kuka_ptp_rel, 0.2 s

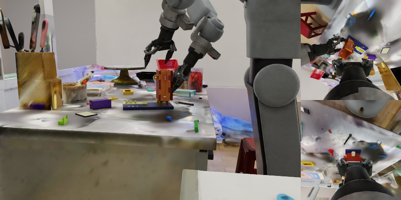R joints -150 -68 74 129 -53 -22 -61, 370 -42 72, 53 17 -83, -30 96 0, 87. L joints 117 69 -58 -123 42 1 13, 427 -2 174, 34 -43 -83, 67 74 -11, 100. Camera 256 1110 236, 17 -97 -18, -99 -17 0

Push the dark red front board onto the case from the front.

R: GRIP(46.0)
L: PTP_REL {A1 0.05, A2 2.84, A3 -3.92, A4 1.52, A5 -10.97, A6 -2.59, A7 5.60}
L: GRIP(101.3)
